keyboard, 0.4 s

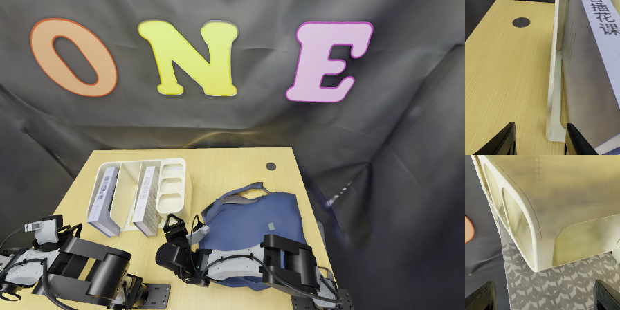R -213 677 283, -46 27 85, 4 96 -28, 68. L -551 659 260, -12 46 88, 99 -1 14, 35. Camera 816, 0 74 67, 100 0 0

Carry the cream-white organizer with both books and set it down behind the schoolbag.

R> x1 L> a2 f14 s4 i5 j1 x1
